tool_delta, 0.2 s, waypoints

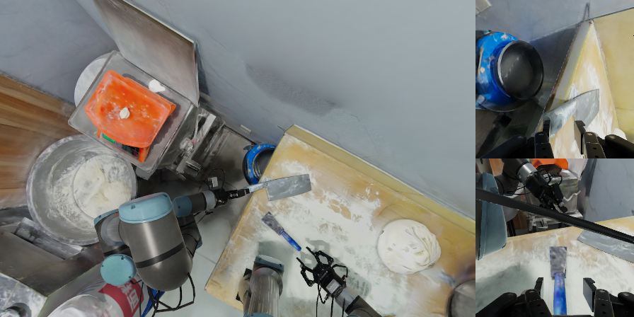R 282 901 -323, -55 64 53, 69 0 72, 53. L 44 988 -74, 82 56 14, 55 -83 9, 34. Camera 1023, 1 100 8, 100 -1 0

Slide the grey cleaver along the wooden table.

R500500500500500500501 L500526537500499500499
